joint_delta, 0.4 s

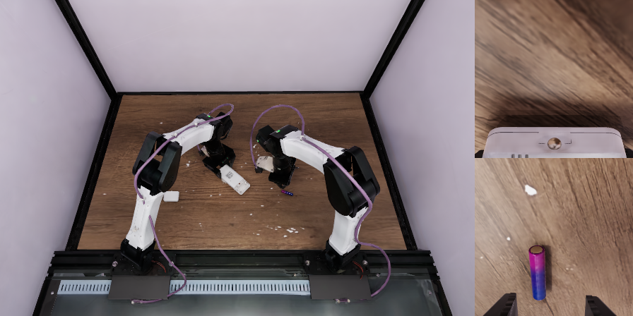R joints 32 106 75 -66 6 -35, 267 -157 62, -5 -16 -99, 92 -39 2, 31. L joints -30 129 98 -62 18 -76, 336 54 20, -18 -23 -96, 73 -69 3, 53. Camera -177 -1 946, 52 1 -85, 0 -100 -1

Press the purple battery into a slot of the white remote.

R503501503465502498499 L498507499488496487459
